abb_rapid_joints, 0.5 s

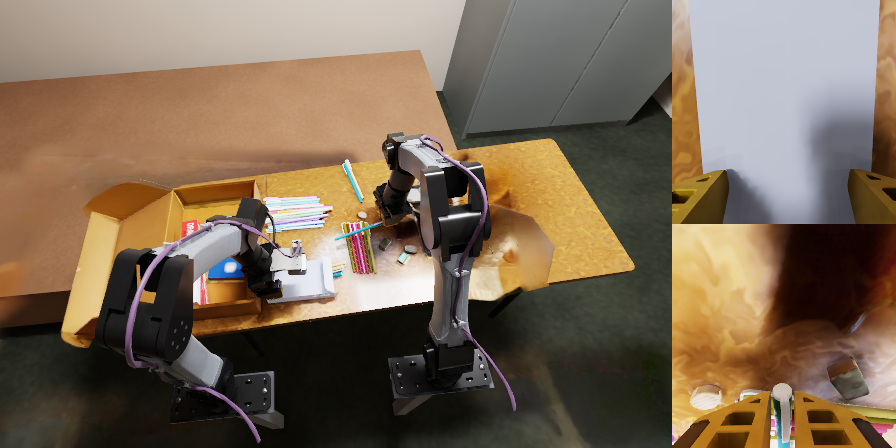R joints 4 122 91 -63 -10 77, 381 -177 44, -9 17 -98, -96 -27 4, 8. L joints -16 93 49 -42 18 73, 245 105 42, -1 -31 -95, -100 1 1, 60. Camera -128 -14 854, 53 -3 -85, -10 -99 -2
T_ROB_R: MoveAbsJ [3.7,122.2,91.0,-63.1,-10.2,77.3], vmax, fine, tool0;
T_ROB_R: g_MoveTo 7.9;
T_ROB_L: MoveAbsJ [-16.5,92.8,49.4,-42.0,17.5,73.1], vmax, fine, tool0;
T_ROB_L: g_MoveTo 60.0;

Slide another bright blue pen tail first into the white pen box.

T_ROB_R: MoveAbsJ [4.4,103.6,66.4,-54.0,-7.2,87.8], vmax, fine, tool0;
T_ROB_R: g_MoveTo 2.3;
T_ROB_L: MoveAbsJ [-16.4,92.8,48.5,-41.1,17.0,73.0], vmax, fine, tool0;
T_ROB_L: g_MoveTo 60.4;
